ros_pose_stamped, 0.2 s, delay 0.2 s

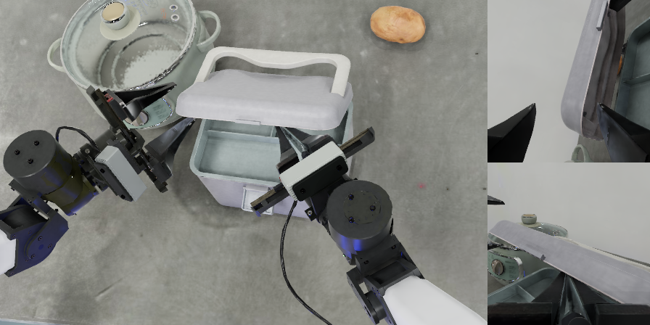R 345 -53 216, 78 62 -2, 62 -78 0, 0. L 362 78 237, 74 -67 -8, -34 -26 -91, 53. Camera 15 -194 818, 41 26 -88, 14 -96 -22
right_pose: {position: {x: 0.3447, y: -0.0535, z: 0.2163}, orientation: {x: -0.674, y: -0.235, z: -0.661, w: 0.231}}
right_gripper: {position: 0.0000}
left_pose: {position: {x: 0.3622, y: 0.0782, z: 0.2367}, orientation: {x: -0.434, y: 0.593, z: -0.664, w: 0.135}}
left_gripper: {position: 0.0534}

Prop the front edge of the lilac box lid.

right_pose: {position: {x: 0.3454, y: -0.0542, z: 0.2165}, orientation: {x: -0.674, y: -0.232, z: -0.662, w: 0.230}}
left_pose: {position: {x: 0.3773, y: 0.0708, z: 0.2354}, orientation: {x: -0.442, y: 0.587, z: -0.663, w: 0.144}}
left_gripper: {position: 0.0183}
